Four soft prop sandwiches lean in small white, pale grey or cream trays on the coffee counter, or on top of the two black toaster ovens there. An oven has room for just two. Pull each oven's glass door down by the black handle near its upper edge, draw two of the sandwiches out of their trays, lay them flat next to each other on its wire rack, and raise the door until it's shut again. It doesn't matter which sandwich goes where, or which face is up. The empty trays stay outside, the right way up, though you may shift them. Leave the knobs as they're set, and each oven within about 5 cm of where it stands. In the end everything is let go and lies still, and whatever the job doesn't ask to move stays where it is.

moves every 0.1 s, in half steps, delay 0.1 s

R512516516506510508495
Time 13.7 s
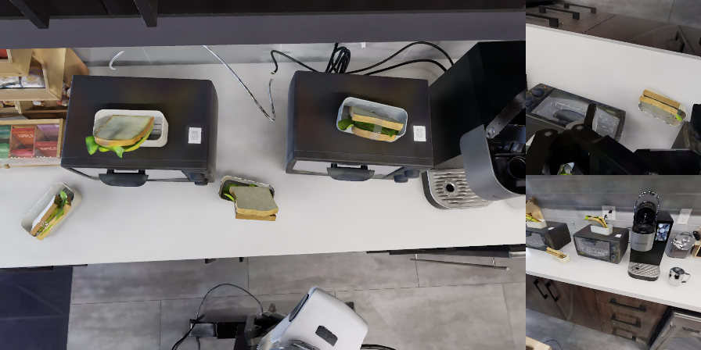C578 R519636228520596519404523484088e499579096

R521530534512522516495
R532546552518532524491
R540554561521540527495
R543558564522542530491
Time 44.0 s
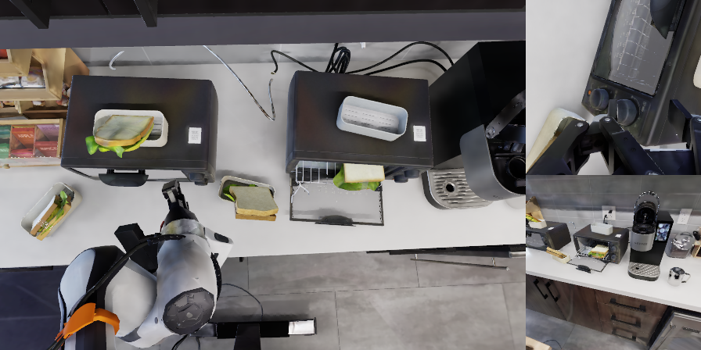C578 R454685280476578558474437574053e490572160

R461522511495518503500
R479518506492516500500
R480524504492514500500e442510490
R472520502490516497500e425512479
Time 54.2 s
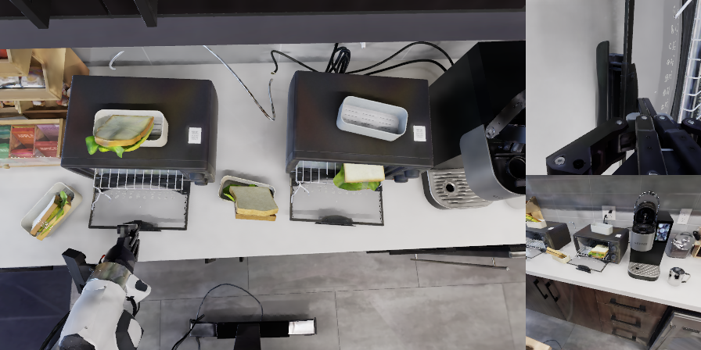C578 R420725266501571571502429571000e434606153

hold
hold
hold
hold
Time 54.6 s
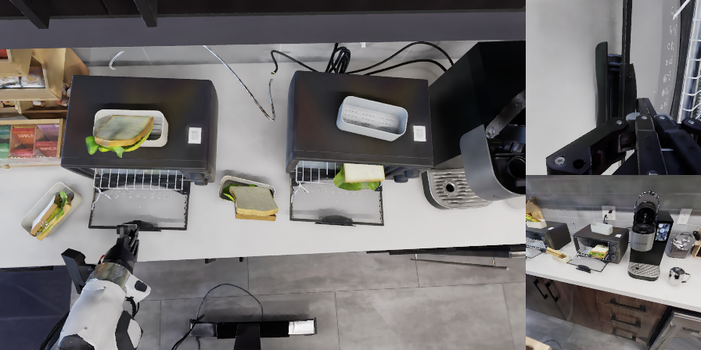C578 R420724266501571571502429571000e434605153

hold
R500482500500490487500
R500464500498482479500
R500448500497472468500
R500440500497468461500
R501436498497464457500
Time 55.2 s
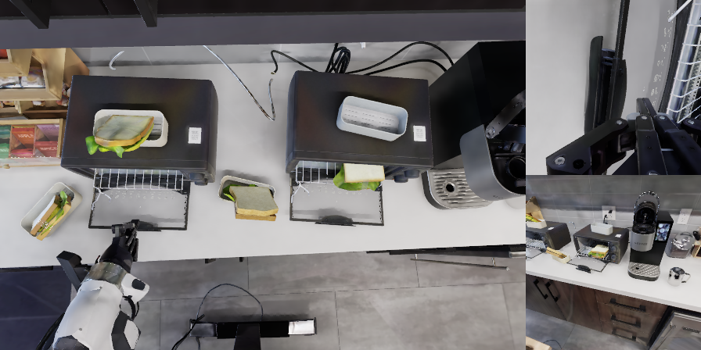C578 R420720267502571571489430570000e434604148

R501436498497464455500
R502438501498462453500
R503438505498462451500
R503438509498460451514
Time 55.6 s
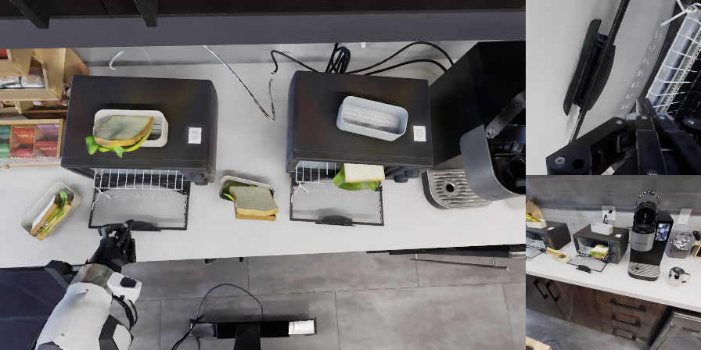C578 R420711265504572569463436568000e435601138

R503436511500460452506
R502434513500460452509
R500434513500462452500
R498432512500462452511
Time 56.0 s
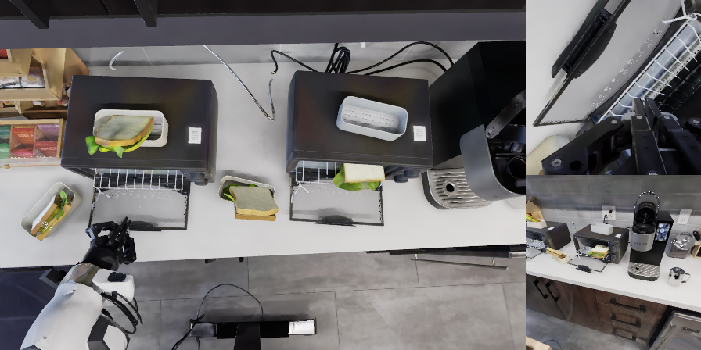C578 R420704266505572569441447561007e436599132

R496430511500460452506
R496430511501460450510
R496428511499460449505
R495428511498460451510
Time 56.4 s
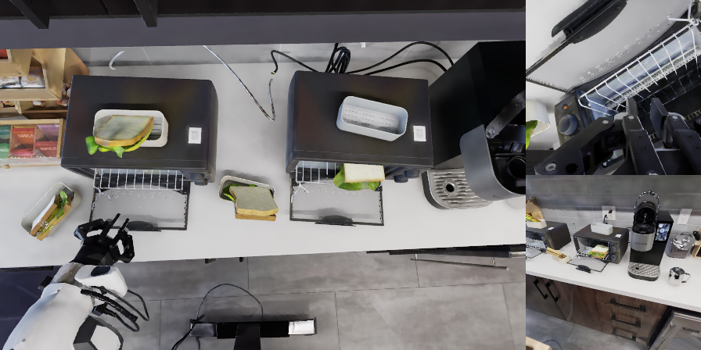C578 R421696266508573568418466547022e439597127

R495426511498460451506
R492426512498460453511
R490426512498460453506
R486424512495460455510
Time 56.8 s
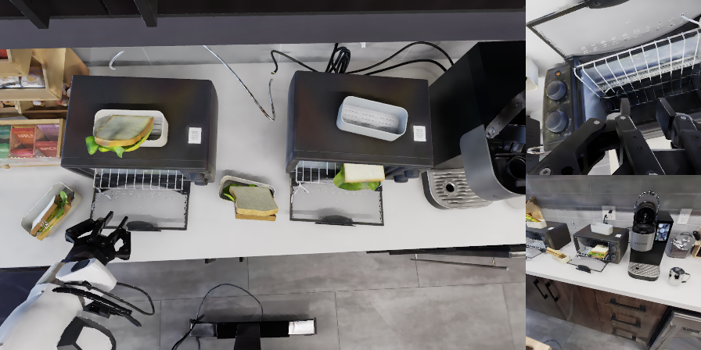C578 R422689267512572568407484532031e441596124

R483424514495460455505
R480422517495460456511
R481422519493460456506
R481422521493460456511
